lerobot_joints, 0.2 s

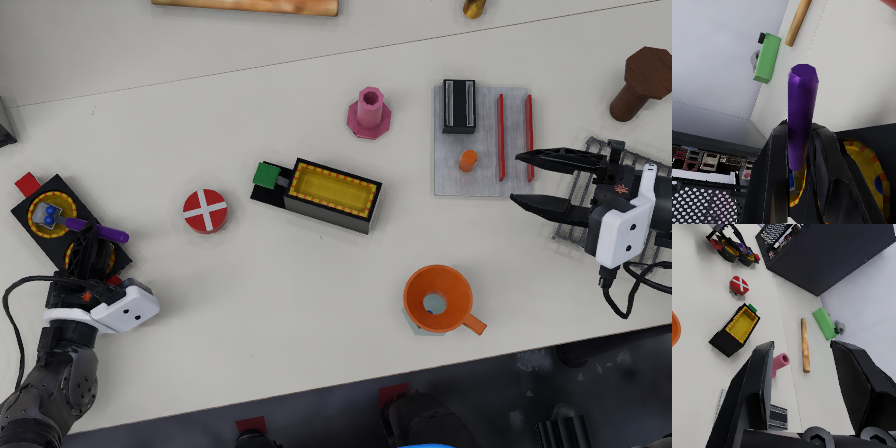R joints -16 -64 -10 8 35 -29 71, 287 -183 224, 45 86 -24, 68 -15 72, 33. L joints -43 67 -84 34 -13 -31 38, 368 249 54, 95 -28 -15, -24 -35 -90, 13. Camera 77 36 958, 26 -5 -96, -20 -98 0
{"right_j1.pos": -16.3, "right_j2.pos": -64.1, "right_j3.pos": -9.7, "right_j4.pos": 7.6, "right_j5.pos": 34.5, "right_j6.pos": -28.8, "right_j7.pos": 71.3, "right_grip.pos": 41, "left_j1.pos": -43.2, "left_j2.pos": 66.8, "left_j3.pos": -84.0, "left_j4.pos": 33.8, "left_j5.pos": -13.4, "left_j6.pos": -30.8, "left_j7.pos": 38.5, "left_grip.pos": 16}

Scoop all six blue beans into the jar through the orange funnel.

{"right_j1.pos": -16.3, "right_j2.pos": -64.1, "right_j3.pos": -9.7, "right_j4.pos": 7.6, "right_j5.pos": 34.5, "right_j6.pos": -28.8, "right_j7.pos": 71.3, "right_grip.pos": 42, "left_j1.pos": -43.1, "left_j2.pos": 66.7, "left_j3.pos": -84.3, "left_j4.pos": 33.0, "left_j5.pos": -11.9, "left_j6.pos": -28.9, "left_j7.pos": 39.9, "left_grip.pos": 0}
